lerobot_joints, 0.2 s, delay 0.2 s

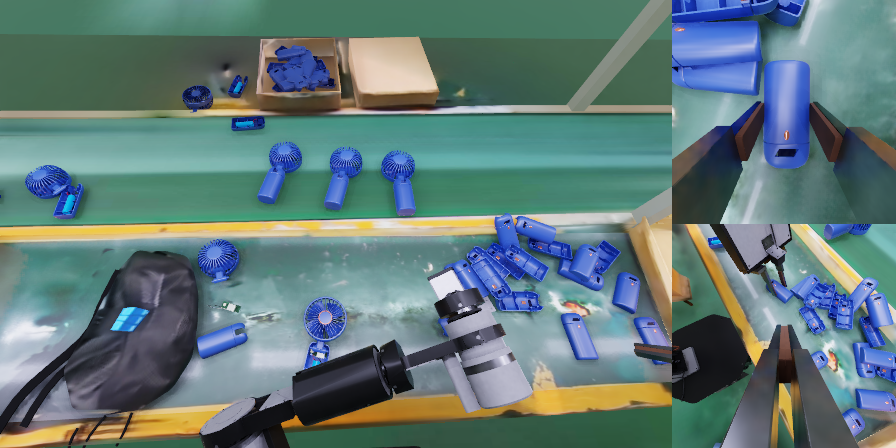R joints 146 -49 -109 -123 87 102 3, 371 -295 195, 32 56 -77, 87 -50 0, 0. L joints -124 -115 156 -77 -21 87 -3, 459 -112 28, 13 -40 -91, -95 -32 0, 39. Camera 322 163 659, 50 -3 -87, -3 -100 2
{"right_j1.pos": 145.8, "right_j2.pos": -48.6, "right_j3.pos": -108.8, "right_j4.pos": -122.9, "right_j5.pos": 87.1, "right_j6.pos": 101.9, "right_j7.pos": 3.3, "right_grip.pos": 0, "left_j1.pos": -123.8, "left_j2.pos": -114.8, "left_j3.pos": 155.8, "left_j4.pos": -77.2, "left_j5.pos": -21.3, "left_j6.pos": 86.6, "left_j7.pos": -3.4, "left_grip.pos": 53}

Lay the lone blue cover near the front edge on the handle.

{"right_j1.pos": 145.8, "right_j2.pos": -48.6, "right_j3.pos": -108.8, "right_j4.pos": -122.9, "right_j5.pos": 87.1, "right_j6.pos": 101.9, "right_j7.pos": 3.3, "right_grip.pos": 0, "left_j1.pos": -125.6, "left_j2.pos": -115.6, "left_j3.pos": 154.9, "left_j4.pos": -78.7, "left_j5.pos": -22.3, "left_j6.pos": 89.3, "left_j7.pos": -4.1, "left_grip.pos": 40}
